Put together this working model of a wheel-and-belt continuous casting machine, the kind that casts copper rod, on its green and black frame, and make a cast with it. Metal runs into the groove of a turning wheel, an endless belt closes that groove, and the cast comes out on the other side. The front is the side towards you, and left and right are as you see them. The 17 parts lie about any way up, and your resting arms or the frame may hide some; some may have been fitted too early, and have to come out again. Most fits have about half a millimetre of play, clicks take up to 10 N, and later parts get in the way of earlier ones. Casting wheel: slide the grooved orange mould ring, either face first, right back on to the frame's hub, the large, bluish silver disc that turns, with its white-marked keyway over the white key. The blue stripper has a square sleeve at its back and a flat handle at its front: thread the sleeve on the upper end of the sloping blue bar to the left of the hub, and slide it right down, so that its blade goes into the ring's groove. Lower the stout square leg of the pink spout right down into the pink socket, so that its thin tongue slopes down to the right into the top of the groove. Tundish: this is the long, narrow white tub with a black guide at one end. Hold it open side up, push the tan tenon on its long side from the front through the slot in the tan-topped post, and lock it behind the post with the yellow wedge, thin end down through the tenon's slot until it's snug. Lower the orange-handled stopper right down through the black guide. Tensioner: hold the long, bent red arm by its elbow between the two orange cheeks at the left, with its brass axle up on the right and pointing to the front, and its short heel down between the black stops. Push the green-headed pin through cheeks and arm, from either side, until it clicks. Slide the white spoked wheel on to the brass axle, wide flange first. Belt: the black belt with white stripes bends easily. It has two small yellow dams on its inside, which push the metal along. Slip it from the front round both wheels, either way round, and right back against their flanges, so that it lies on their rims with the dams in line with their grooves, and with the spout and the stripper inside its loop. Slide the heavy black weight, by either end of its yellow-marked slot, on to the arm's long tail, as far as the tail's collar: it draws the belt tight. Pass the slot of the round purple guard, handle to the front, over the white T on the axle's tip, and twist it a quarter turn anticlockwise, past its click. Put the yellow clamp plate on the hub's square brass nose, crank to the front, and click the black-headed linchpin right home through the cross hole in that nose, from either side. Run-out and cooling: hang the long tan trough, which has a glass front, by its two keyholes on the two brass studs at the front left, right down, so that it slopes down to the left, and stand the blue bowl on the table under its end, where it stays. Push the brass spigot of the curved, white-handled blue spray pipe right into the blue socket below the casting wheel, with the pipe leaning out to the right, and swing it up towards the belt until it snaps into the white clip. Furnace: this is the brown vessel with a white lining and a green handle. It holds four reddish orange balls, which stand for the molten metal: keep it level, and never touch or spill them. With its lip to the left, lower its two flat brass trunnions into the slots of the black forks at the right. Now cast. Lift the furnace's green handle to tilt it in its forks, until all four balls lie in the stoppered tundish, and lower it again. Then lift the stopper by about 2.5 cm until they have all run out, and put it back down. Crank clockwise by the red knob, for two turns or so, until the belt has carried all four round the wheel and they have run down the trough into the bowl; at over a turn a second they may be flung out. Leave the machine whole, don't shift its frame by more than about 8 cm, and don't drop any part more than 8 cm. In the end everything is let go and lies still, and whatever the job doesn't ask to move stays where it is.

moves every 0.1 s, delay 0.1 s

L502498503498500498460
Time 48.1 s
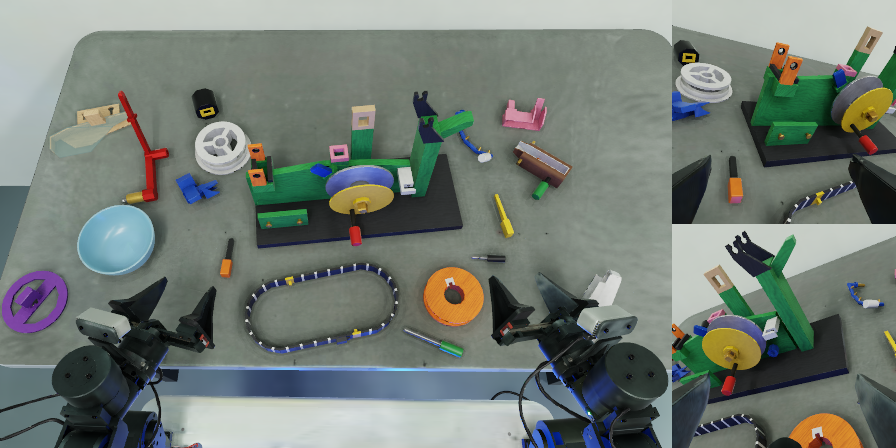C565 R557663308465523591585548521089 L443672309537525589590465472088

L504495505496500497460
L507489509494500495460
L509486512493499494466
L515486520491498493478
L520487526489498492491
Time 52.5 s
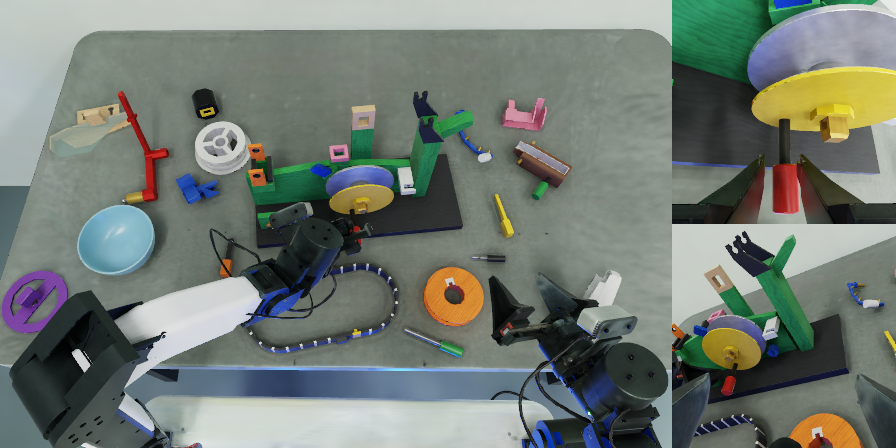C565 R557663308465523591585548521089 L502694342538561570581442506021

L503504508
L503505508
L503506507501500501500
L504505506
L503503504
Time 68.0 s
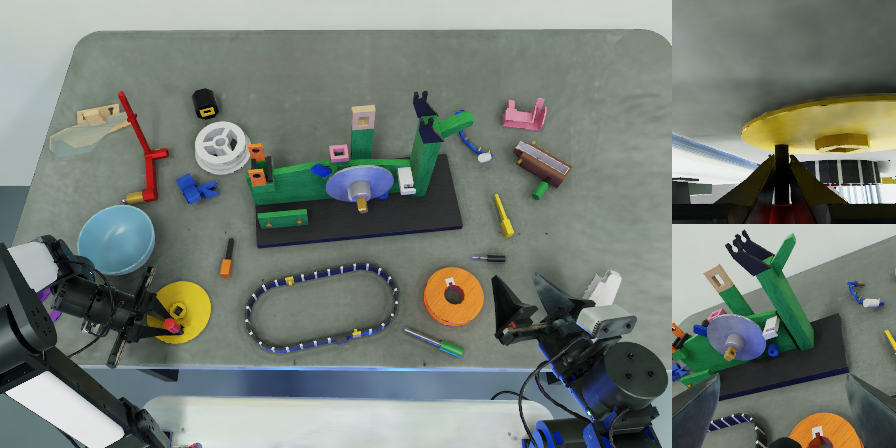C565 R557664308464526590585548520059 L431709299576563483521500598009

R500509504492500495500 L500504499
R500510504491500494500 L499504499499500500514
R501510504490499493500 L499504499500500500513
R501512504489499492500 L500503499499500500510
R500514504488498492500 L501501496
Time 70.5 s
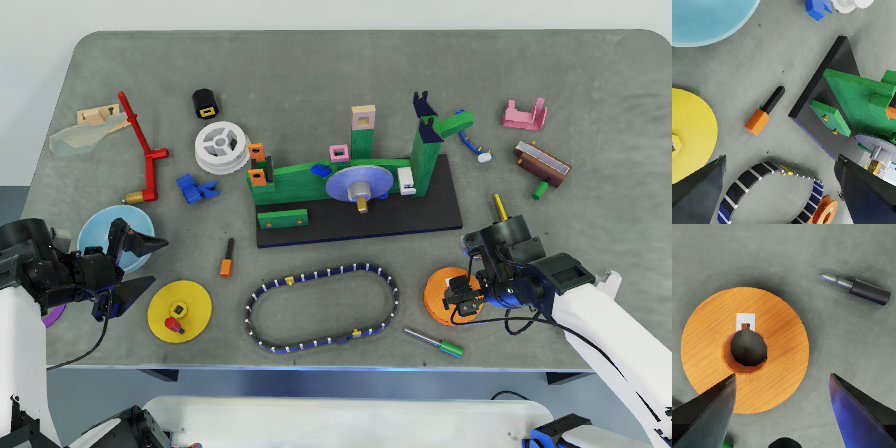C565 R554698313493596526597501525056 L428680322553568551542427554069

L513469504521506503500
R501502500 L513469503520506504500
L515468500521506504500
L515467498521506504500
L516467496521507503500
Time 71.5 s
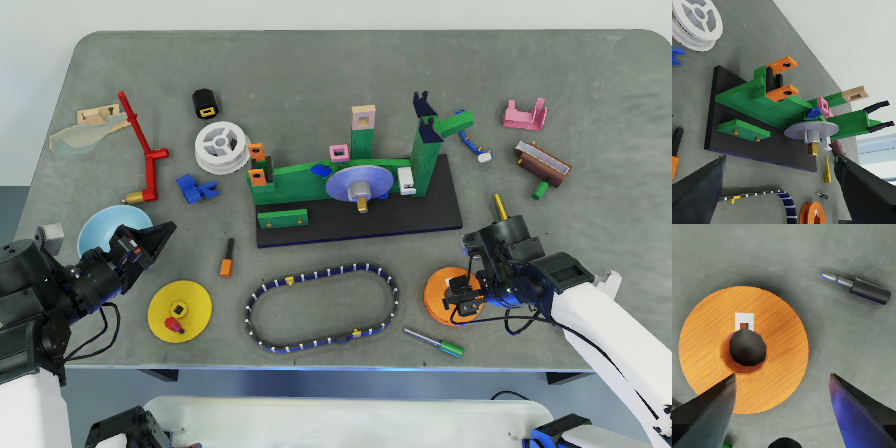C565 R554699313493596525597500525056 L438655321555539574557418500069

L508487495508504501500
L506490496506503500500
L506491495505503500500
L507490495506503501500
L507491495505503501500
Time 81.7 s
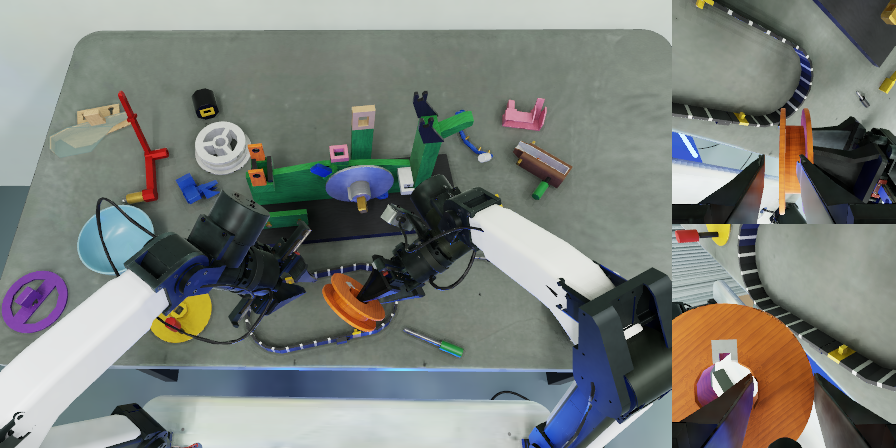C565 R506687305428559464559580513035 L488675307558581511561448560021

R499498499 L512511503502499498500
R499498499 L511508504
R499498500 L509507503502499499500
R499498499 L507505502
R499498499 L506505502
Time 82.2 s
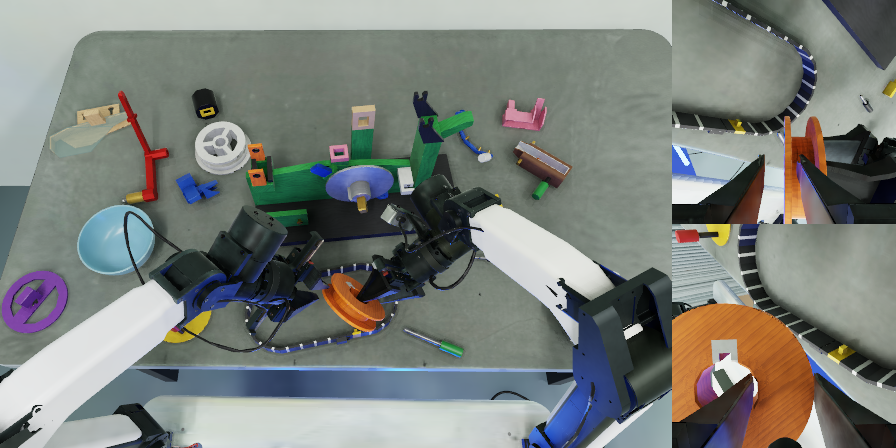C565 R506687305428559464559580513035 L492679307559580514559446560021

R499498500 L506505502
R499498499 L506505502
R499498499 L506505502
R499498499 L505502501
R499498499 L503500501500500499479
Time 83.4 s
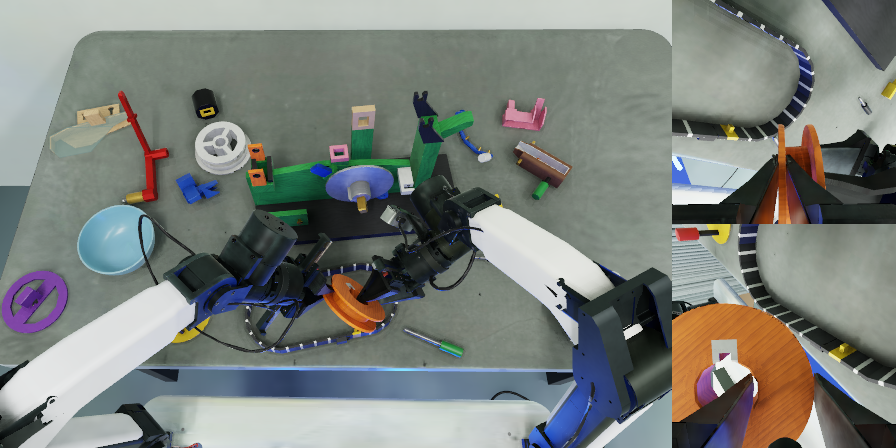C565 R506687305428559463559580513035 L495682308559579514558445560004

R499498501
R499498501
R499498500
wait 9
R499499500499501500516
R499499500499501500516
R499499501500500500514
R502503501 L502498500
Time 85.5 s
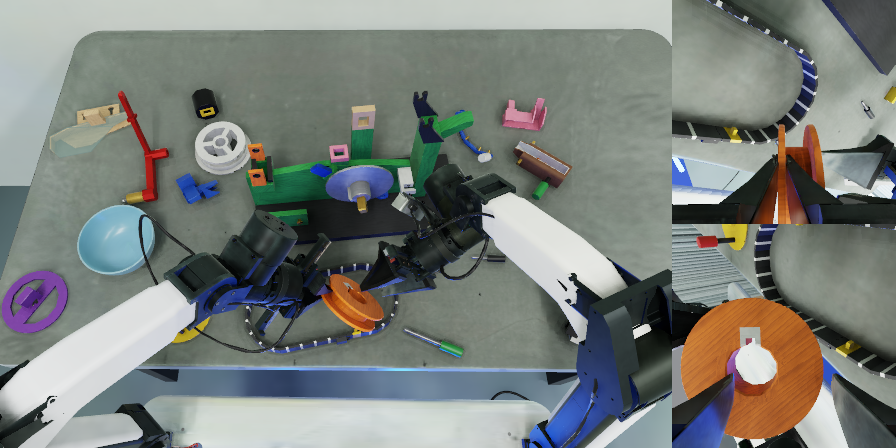C565 R512680309424556466556582511068 L494682308558580515559447561004

R522492503506506498500 L502498500
R525490503510510499500 L502498500
R529486506513515500500 L503498503499499499496
R527488507514516500500 L503499506498497500496
R526489507513517500500 L503498509496494500496
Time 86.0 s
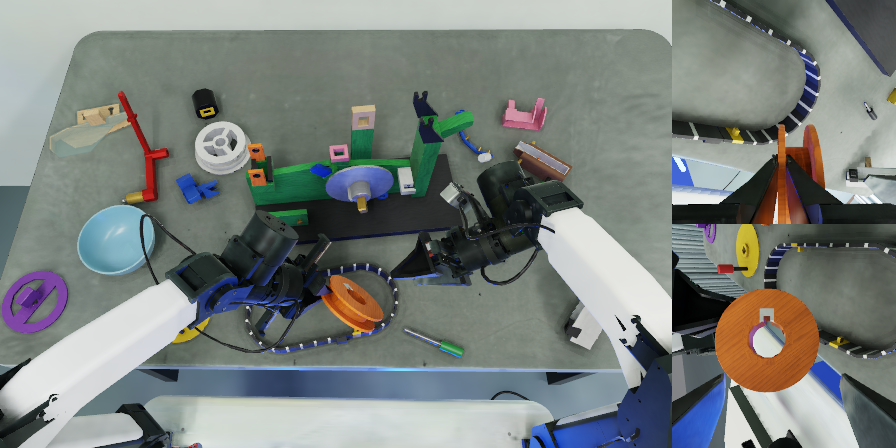C565 R522671310418556488554583514069 L494683308557581514558448563004

R526488508513518500500 L503498510495492501496
R526488508513518500500 L503498511494491501496
R527488509513518500500 L503499512494490501496
R527488509513518500500 L504499514492488502496
R527487509513518500500 L504499516491486503496
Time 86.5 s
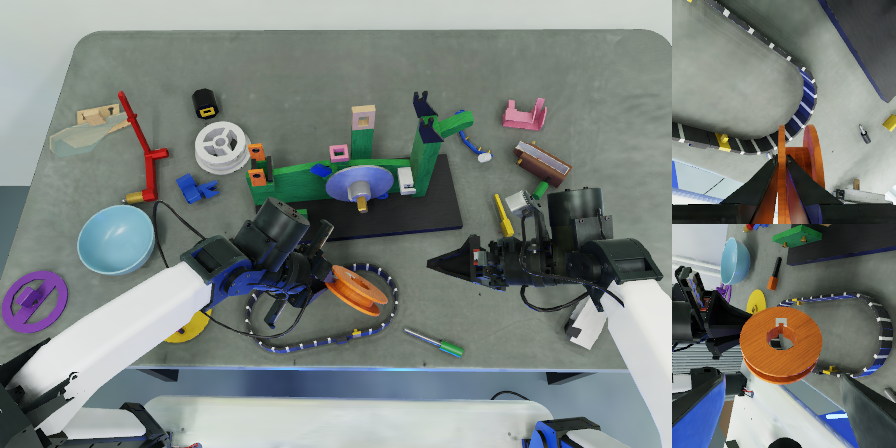C565 R533662311416550522554583517069 L496684314551585514550457575004

R527486510513518501500 L503500518490484503496
R527485510513519501500 L503502519489482504496
R528485510513519501500 L503502520488482504496
R528484510513520501500 L503502520488482504496
R528485510512519501500 L502502519487482504496
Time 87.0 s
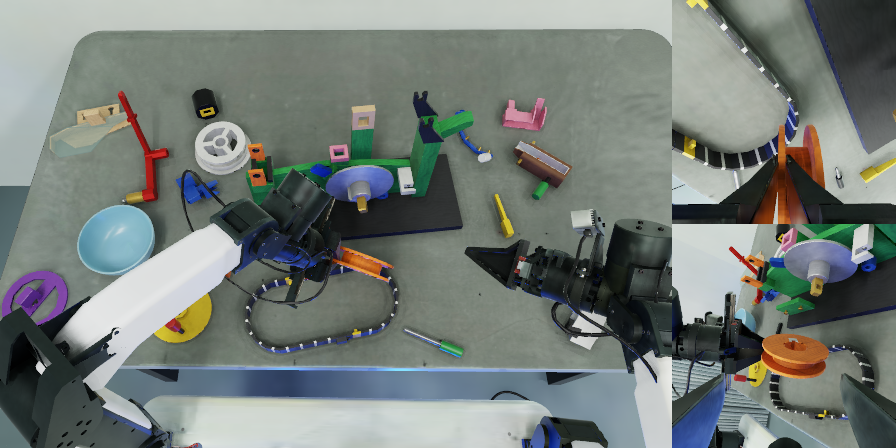C565 R544654313423537552554582520069 L498685323541590512531473591004

R528484510512519501500 L502503518487481505496
R525486509510517501500 L502503517487481505496
R522488508509515501500 L501503517487481505496
R518492507507512500500 L501503516488483504496
R515494506506510500500 L501503514489484504496
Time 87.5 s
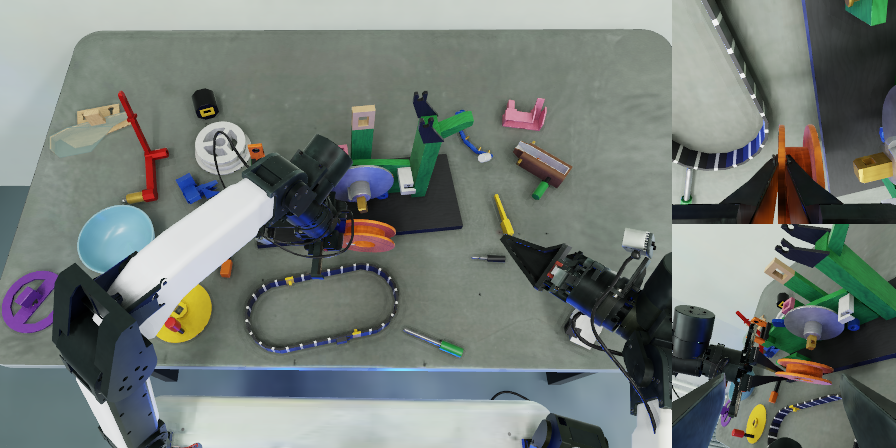C565 R553647315434524571554581522069 L499686333531595506505492600004

R510497505503507499500 L500503512491487503496
R507500505502505499500 L499502510493491503496
R506501505501505498500 L499502508494494502496
R506501505501505498500 L499502505496496501496
R507501506500505498500 L499501504497498501496
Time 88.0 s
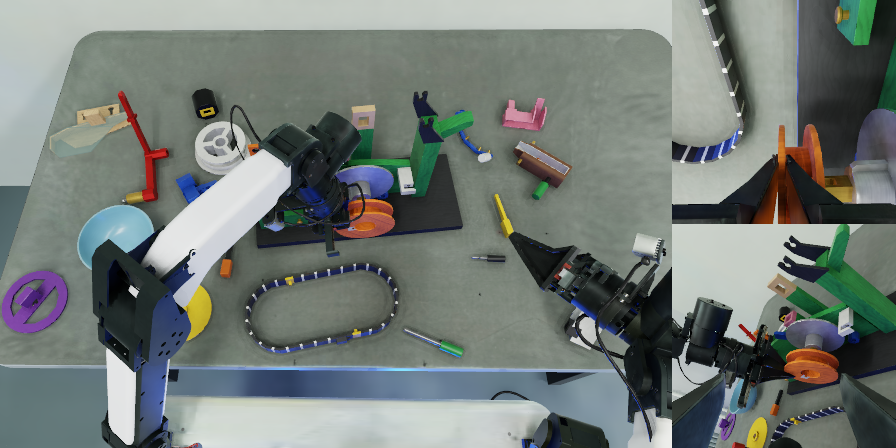C565 R554646315436522573554581523069 L499687339526596502492500600004

R507502506500505498500 L500500505
R507502506500505498500 L499501506
R506502505501505498500 L499501505
R506502505500505498500 L499501503
R507502506500505497500
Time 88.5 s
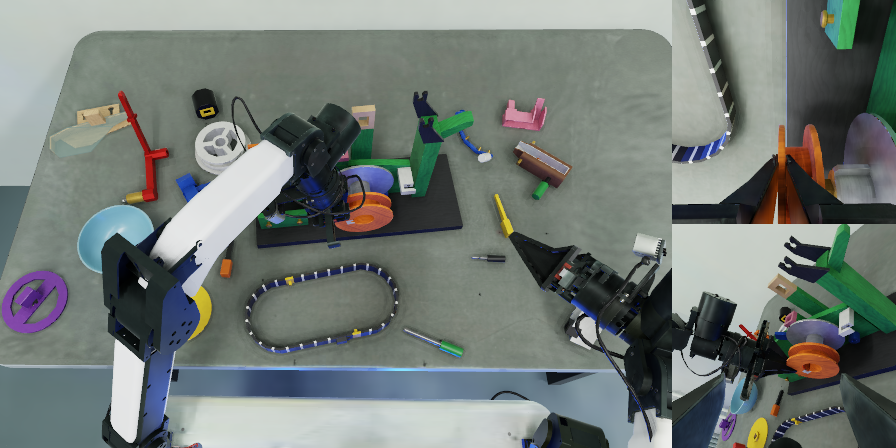C565 R554646315436522573553581523069 L499687342526597502490500600004

R507502506500505497500
R507502506501505497500
R507503506501505497500
R507502506501505497500
R507502506501505497500
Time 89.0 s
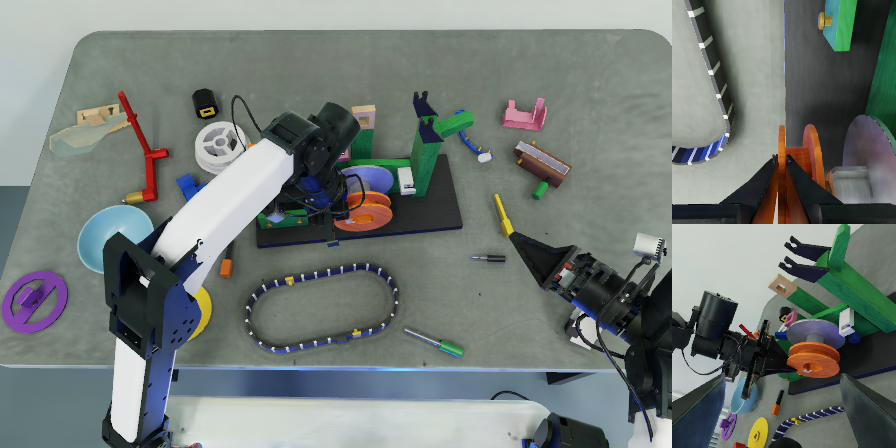C565 R554646315436522573553581523069 L499687342525597502491501600004

R507502506501505497500
R507502506501505497500
R507502506501505497500
R505502504501504498500
R503501502
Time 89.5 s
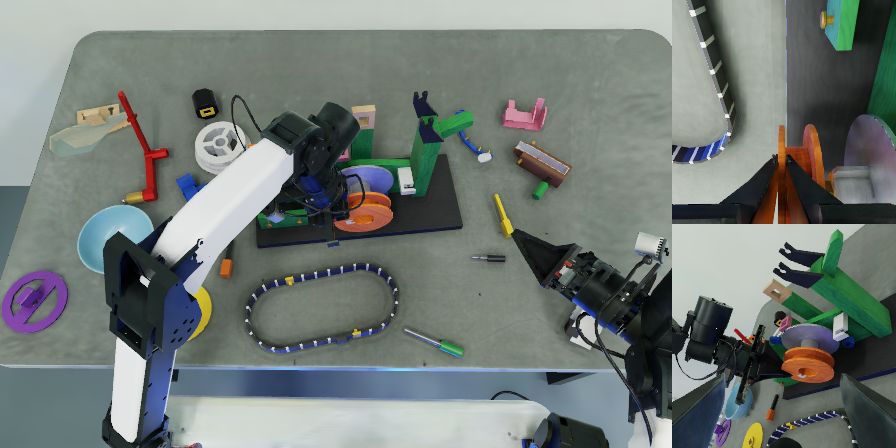C565 R555646316439522576556580521069 L499687342526597501491501600004

R501501501
hold
hold
L500500502501499499496
L500500503501499497496
L500500504501499497496
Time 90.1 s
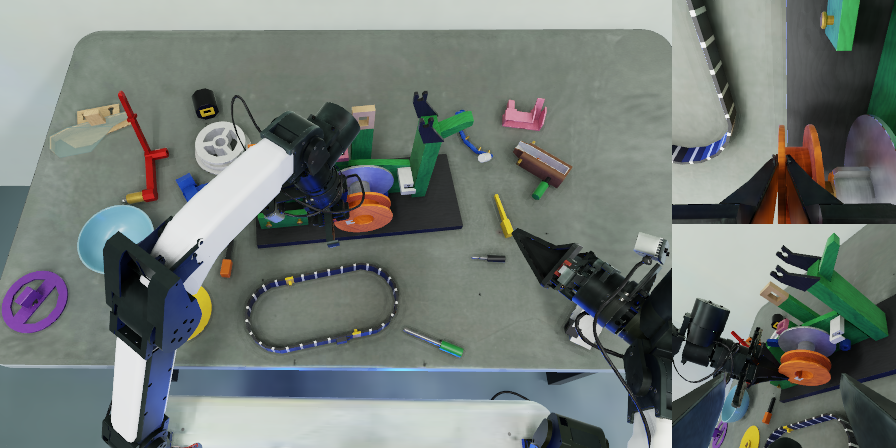C565 R556646316439522576556580521069 L499688342526596501491502600004

L501498504502500496496
L501498505502500497496
L500498506
L501498503
L501498502
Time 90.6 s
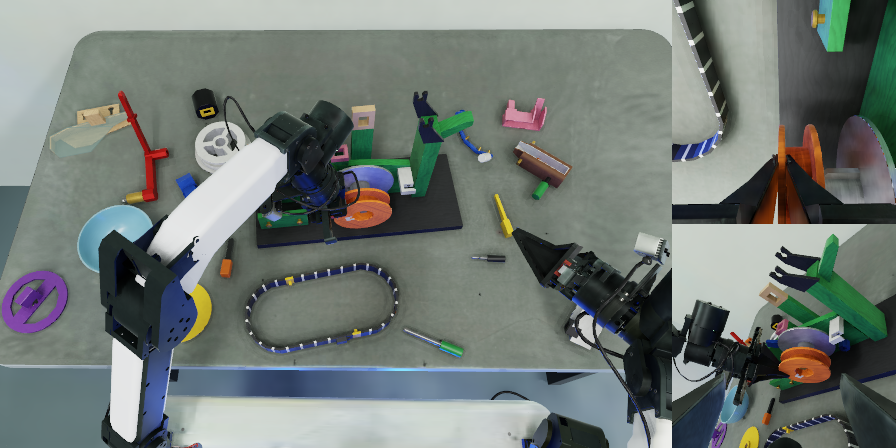C565 R556646316439522576556580521069 L499687344530595502490501599004

hold
hold
hold
hold
L501499501
hold
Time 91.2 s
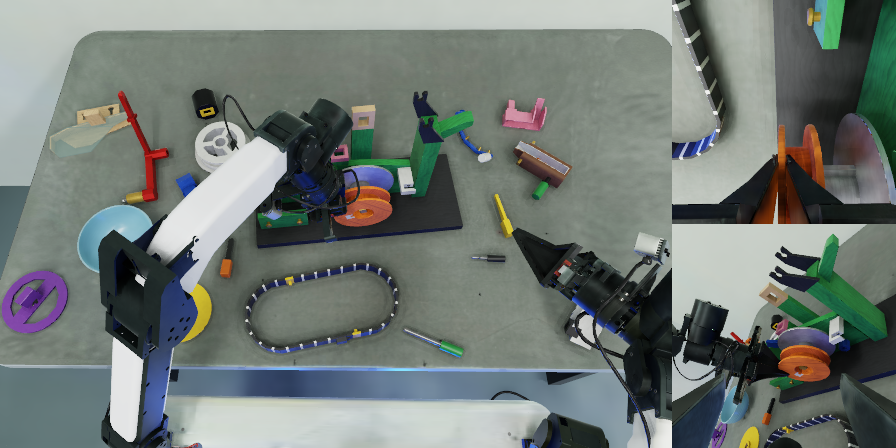C565 R556646316439522576556580521069 L499687344530595503490500599004

hold
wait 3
L499499500
hold
hold
hold
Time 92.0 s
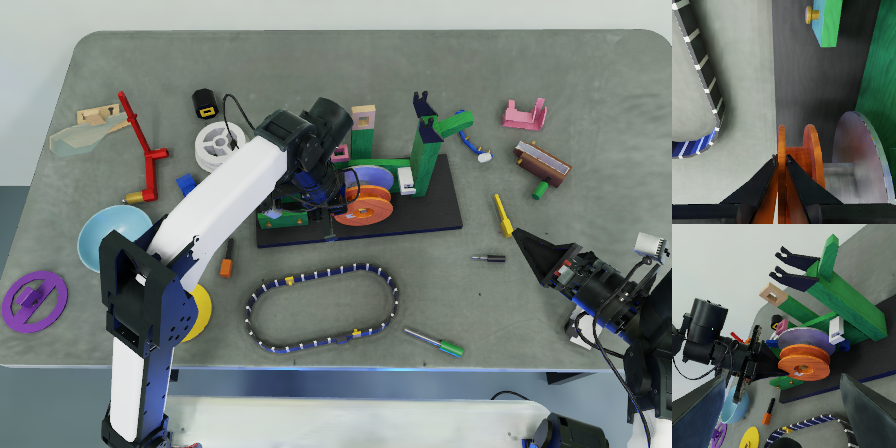C565 R556646316439522576556580521069 L499687344530595503490500600004

hold
L500500503
L500500505
L499501507
L498501508
L498501508
L499501510
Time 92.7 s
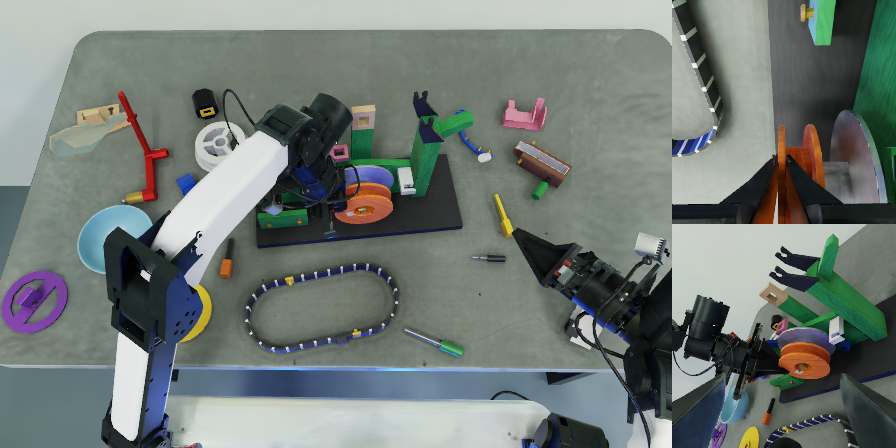C565 R556646316439522576556580521069 L499686346530595501491502600004

L500501510
L499501508
L499501507
L499502508
L499502507
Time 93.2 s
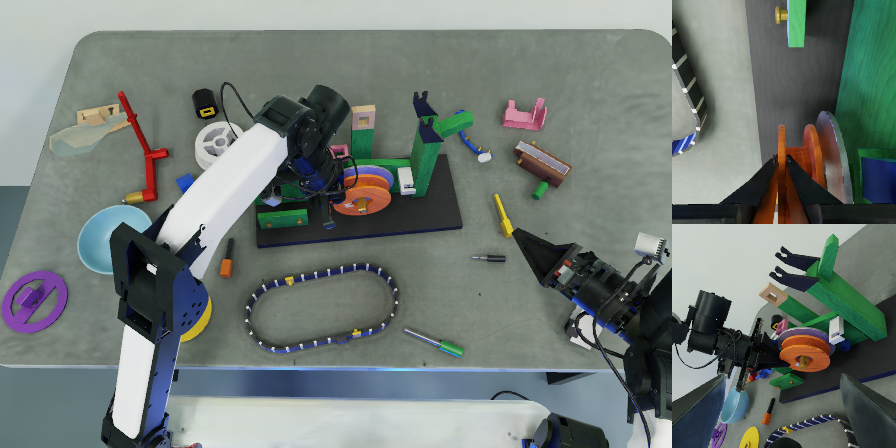C565 R556646316439522576556580521069 L498687350530595502490501599004

L499502504
L499502502
L500502501
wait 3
L500501501500500500514
L500501500500500500508
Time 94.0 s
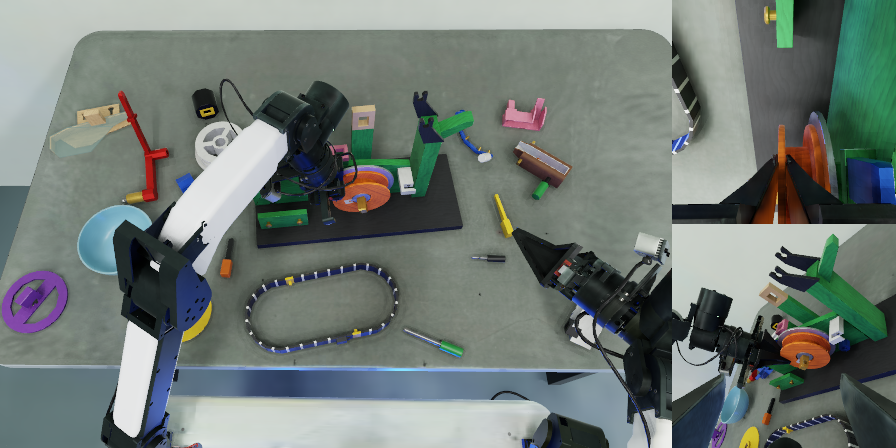C565 R556646316439522576556580521069 L498687351531595502490501600006

L500501500500500500505
hold
L496494500
L494486500
L489478494501502503532
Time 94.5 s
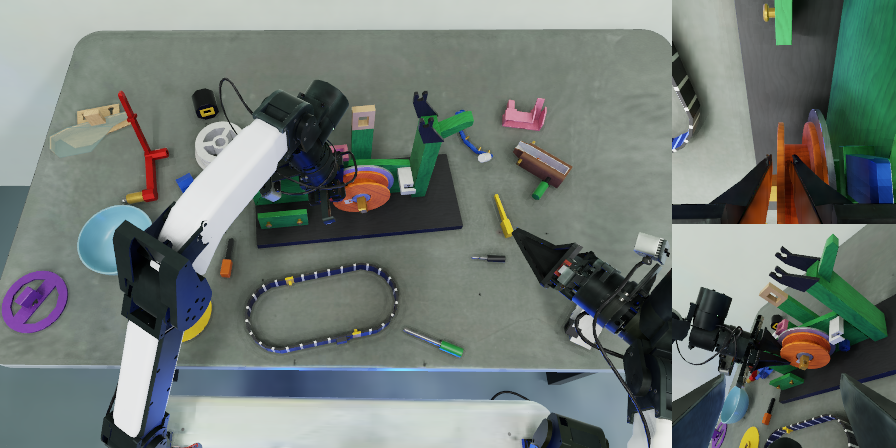C565 R556646316439522576556580521069 L498684352531595503490500600012

L485475488502505506532
L478476481504509510520
L476477477506513512500
L473485479507516513500
L471492484507517514500
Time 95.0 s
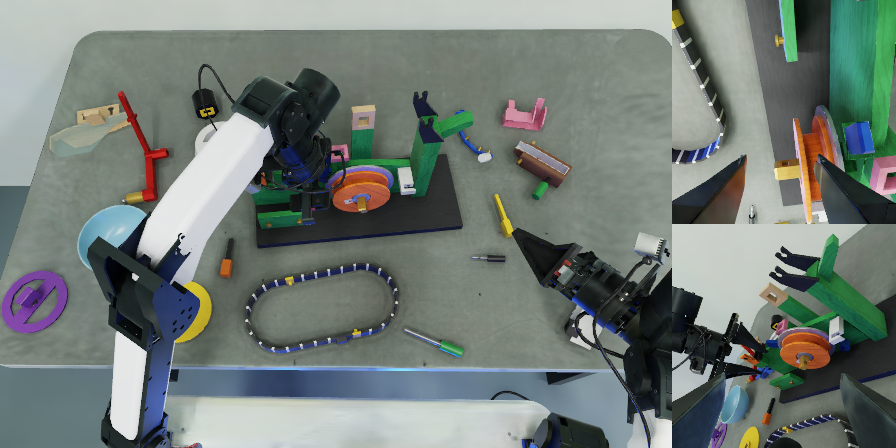C565 R556646316439522576556580521069 L490674344521598506506493600044

L468498494508517513500
L467501500509517512500
L467503505510518511500
L466503509511518512500
L466503508510518512500
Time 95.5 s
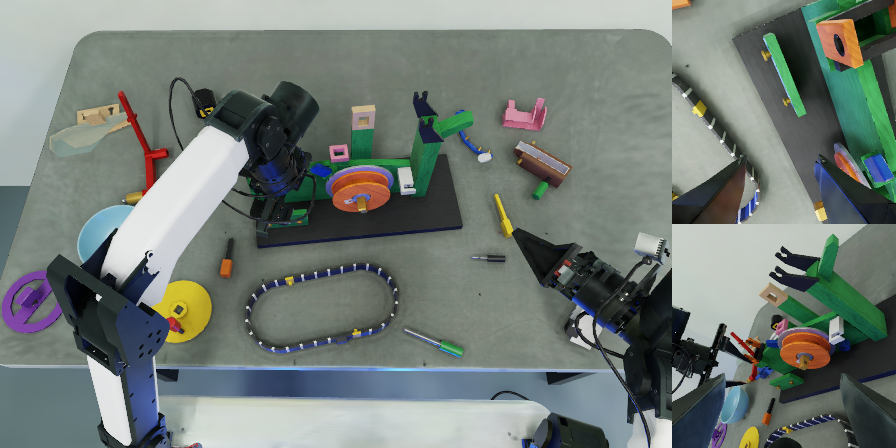C565 R556646316439522576556580521069 L476675343507599513533485593044

L465503507509518512500
L465504505508518513500
L464504504508518514500
L464504502507518514500
L464504501506518515500
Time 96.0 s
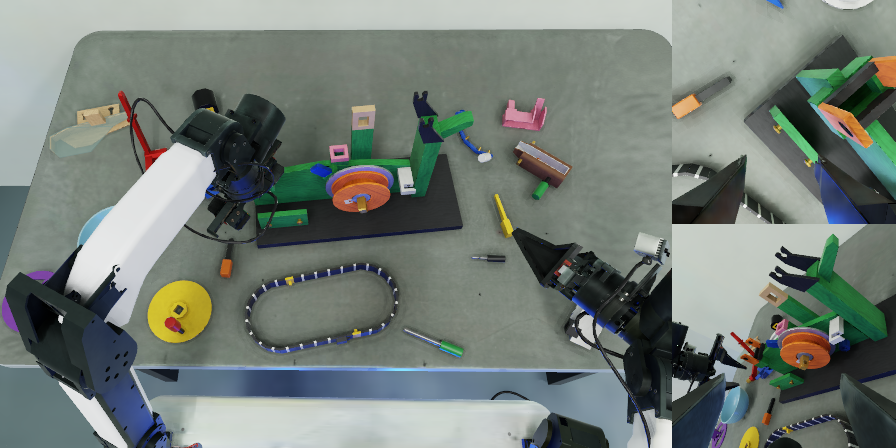C565 R556646316439522576556580521069 L460678344495597523560485578044

L464504500505518515500
L464505499505518516500
L464507501505517516500
L463509504505516516500
L469513515506512513500
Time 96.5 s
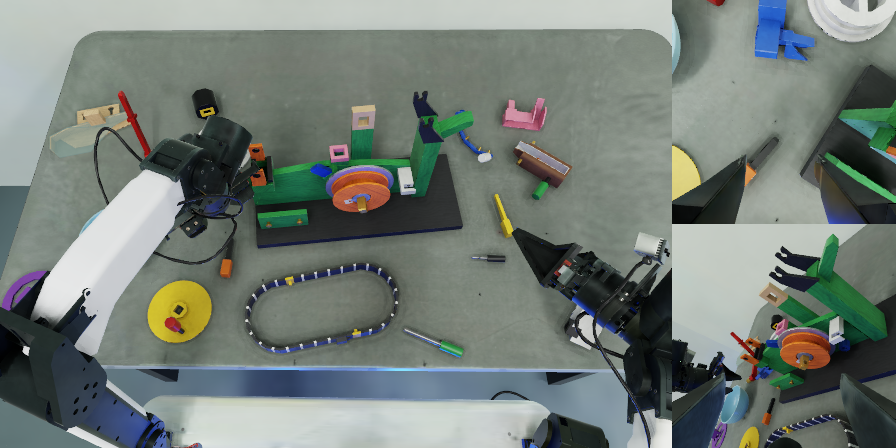C565 R556646316439522576556580521069 L444682343481593530581497559044

L476515523507508509500
L482514525508506506500
L489509517505504504500
L491507515505502503500
L492508514504500503500
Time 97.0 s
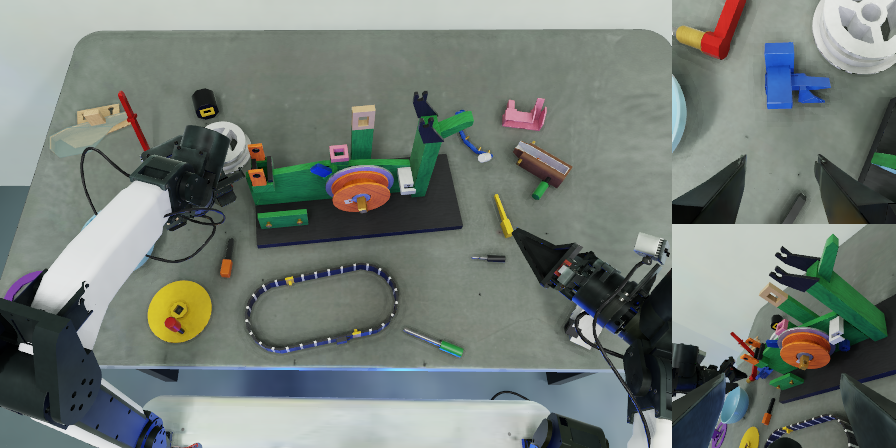C565 R556646316439522576556580521069 L437689351477589538586500551044

L492508513504500502500
L492506511504500502500
L494504510504500502500
L496502507503500502500
L496502505
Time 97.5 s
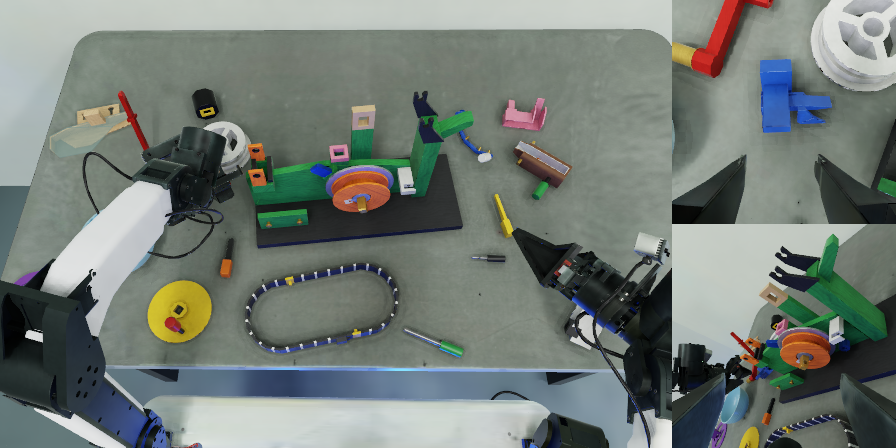C565 R556646316439522576556580521069 L434693355476588541586499551044

L496504504
L496505505
L495505505
L496503504
L497501502
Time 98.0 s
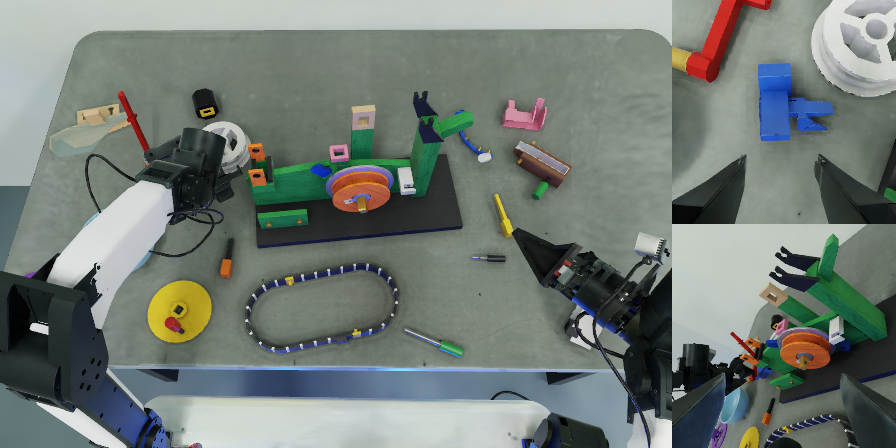C565 R556646316439522576556580521069 L433695357476588542586500551044

L499500501
L499499501
L498499501
L498499501
L498499502
L498499502
L499499501
L499498501
L498498501
L498498501
L499498501
L499498501
L498498501
L498498501
L498498501
L498498501
L498498501
L499498501
L499498501
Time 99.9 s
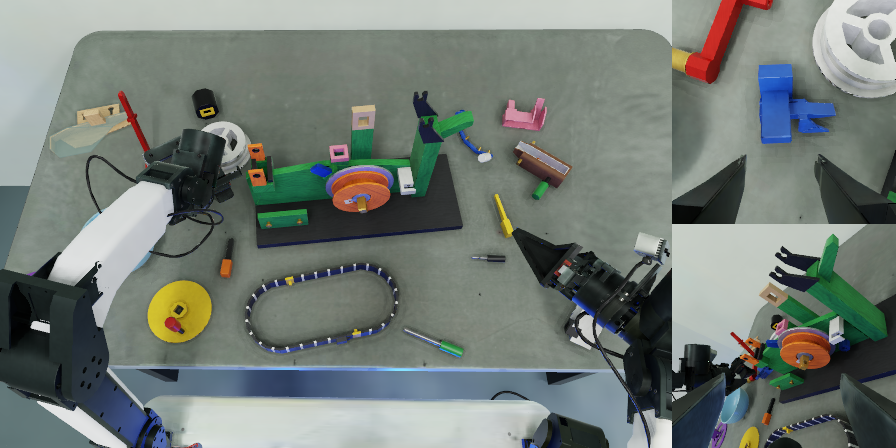C565 R556646316439522576556580521069 L433695357475587542586500551044

hold
hold
L496506503501499500500
L493513506502498499500
L495512505
L497512505
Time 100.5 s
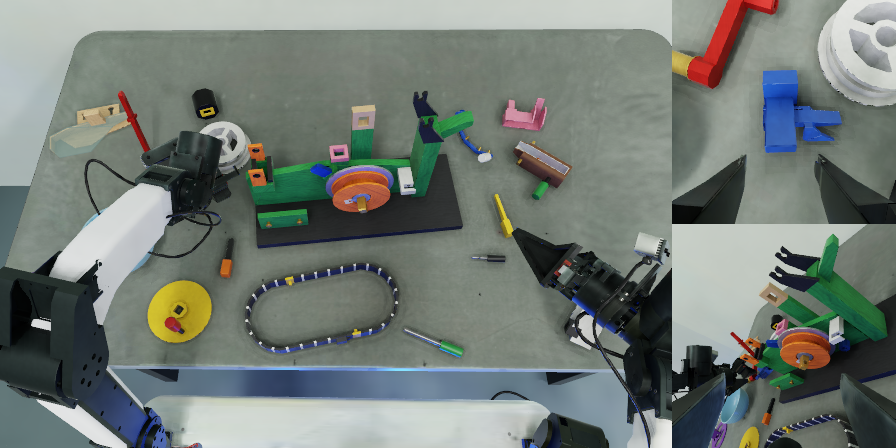C565 R556646316439522576556580521069 L431698358474587543585499553044

L498512506
L498514506
L499512505
L500509504
L500509503
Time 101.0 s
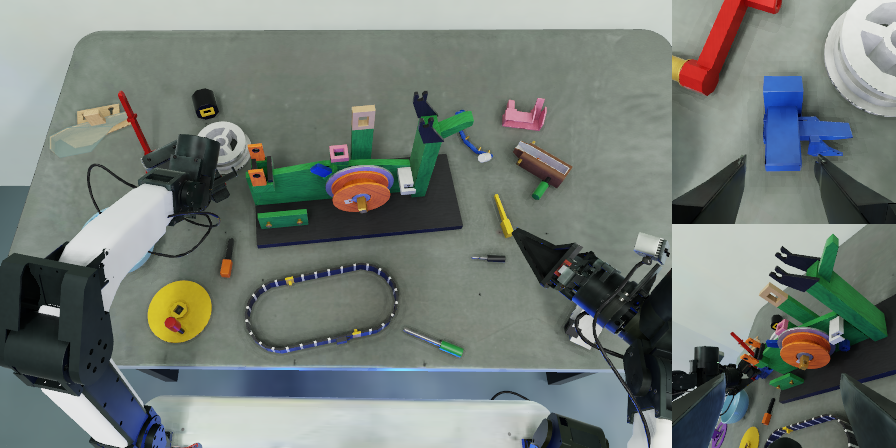C565 R556646316439522576556580521069 L430702360474586544585499553044

L500509503
L500510503
L500509503
L501506502500501499460
L502504500500501499460
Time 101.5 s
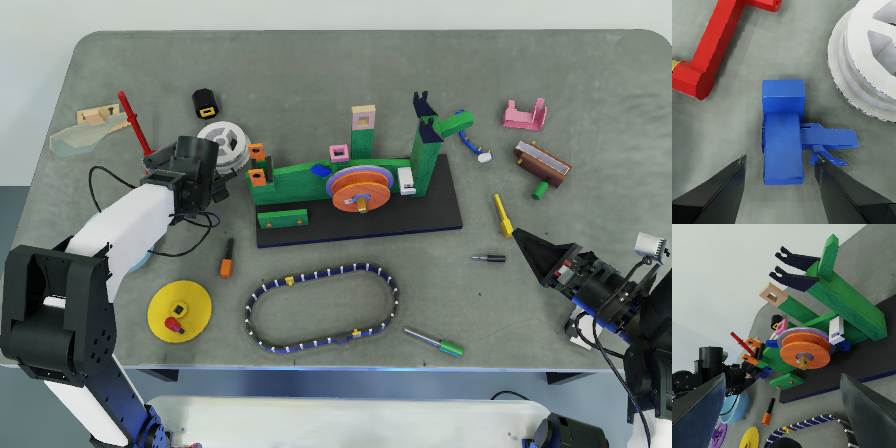C565 R556646316439522576556580521069 L429705362474586544585499553030

L502503500499501499470
L502502499499501499477
L502503499499501499477
L502503499499500499477
L502502499
L502502499
L502503499
L502503499
L501502499
L501502499
L501503499
L502503499
L502502499
L501502499
L501503499
L502503499
L502502499
L501502499
L501503499
L501503499
L502502499
L502502499
L501503499
L501503499
L502502499
L502502499
L501502499
L501503499
L501503499
L501494499
L501486499
L503475496499503502490
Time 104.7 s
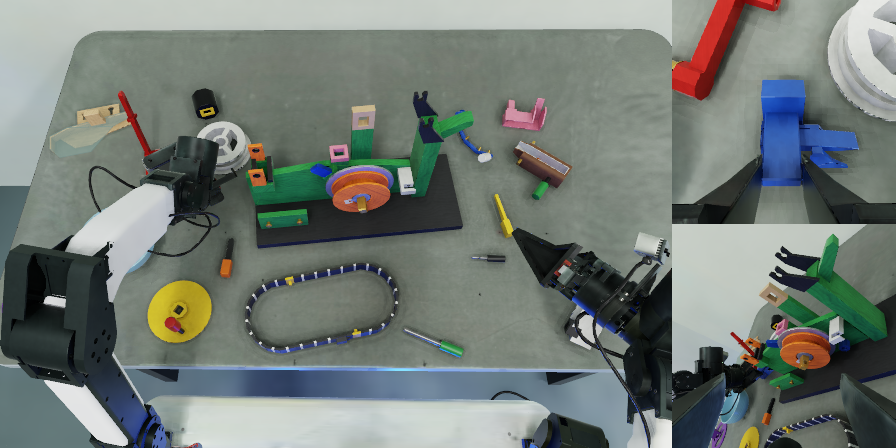C565 R556646316439522576556580521069 L429704361474587543585500552024

L504467494499506506490
L504459488497509511490
L503455484496511515490
L501455480495512517490
L500457479495513518490
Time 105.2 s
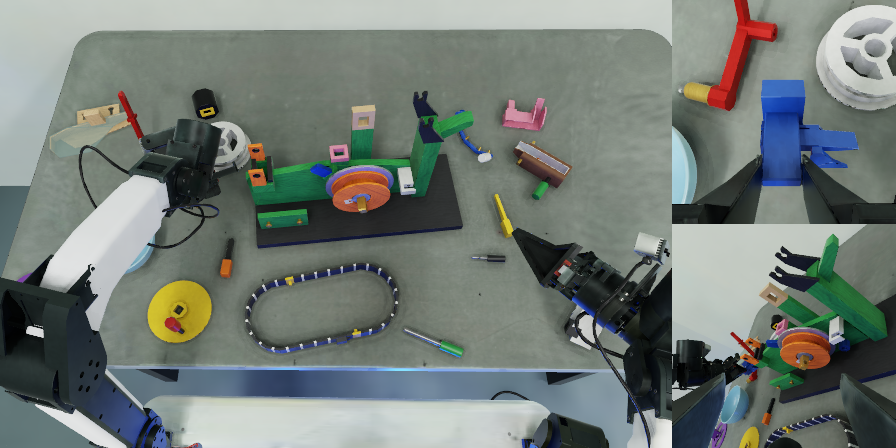C565 R556646316439522576556580521069 L430685357467583544590514540024

L503459479496513518490
L507460480498514518490
L517464484502514517490
L525468487505514516490
L531474491507513513490
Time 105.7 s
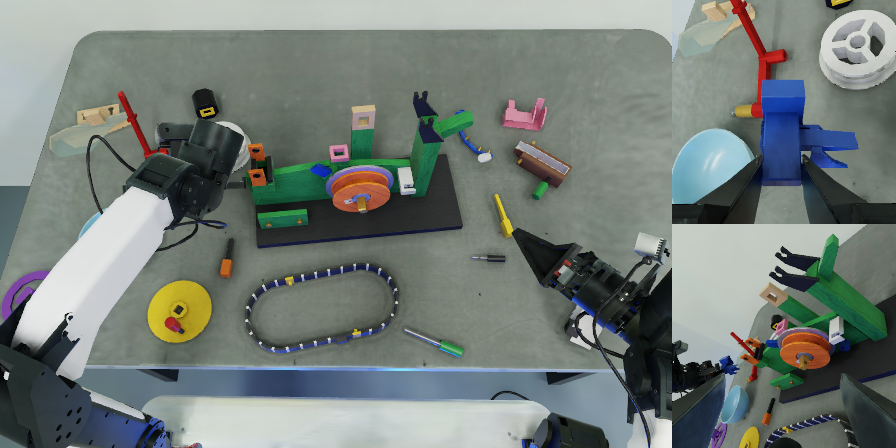C565 R556646316439522576556580521069 L437668349457573553590538519024

L531477492509511510490
L525483494508508508490
L526482493509508507490
L528481491510509506490
L528481491510509505490
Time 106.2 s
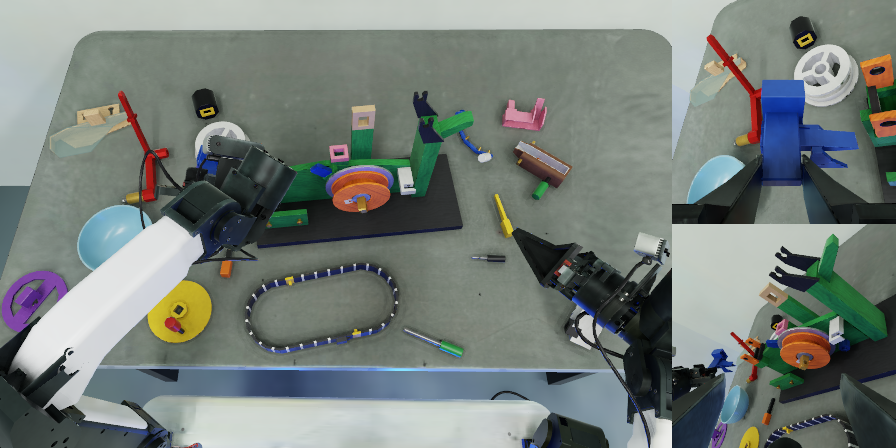C565 R556646316439522576556580521069 L451660344460560569587548509024

L528482490510508505490
L530482489511508506490
L529483488510508506490
L529494497508505507490
L529506505506502508490
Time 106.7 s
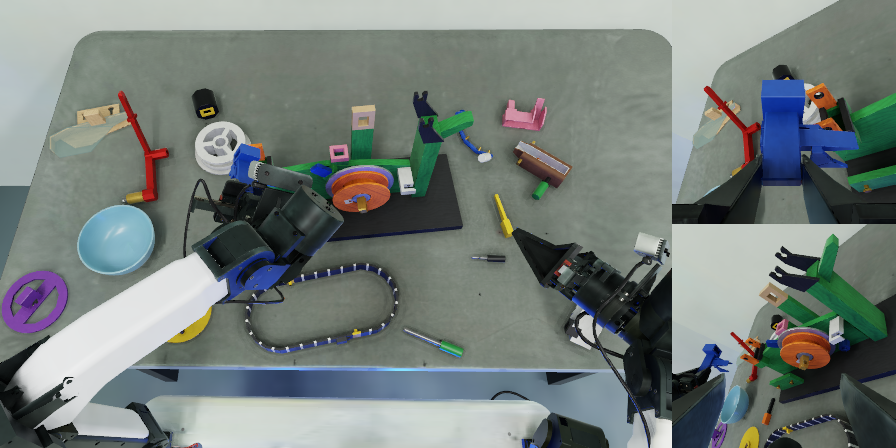C565 R556646316439522576556580521069 L465654340465547582583555504024

L529513509505501509490
L525517512504500508490
L520518514503498507490
L516519513502498506490
L511511508502498503490
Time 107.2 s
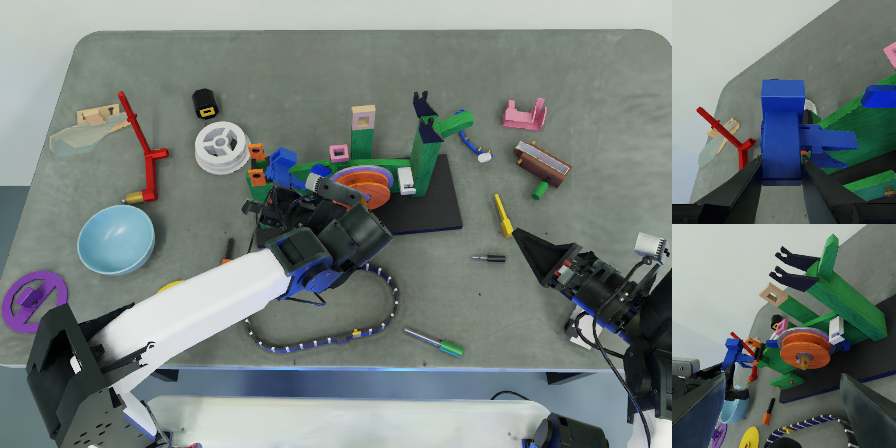C565 R556646316439522576556580521069 L476665345460540583574567504024

L509508507502499502490
L508507506502499502490
L507509505501499502490
L506507504502499502490
L505505504502499502490
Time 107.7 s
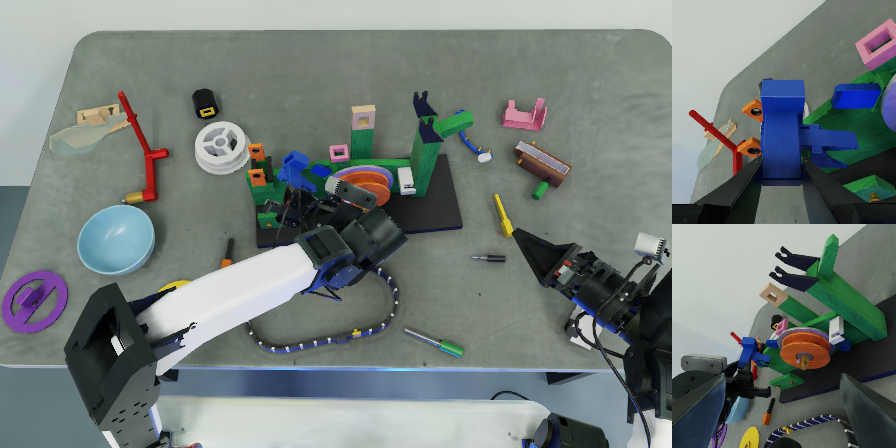C565 R556646316439522576556580521069 L479670347457538582571570505024

L504502503
L504502502
L505502502
L506503502
L506503502
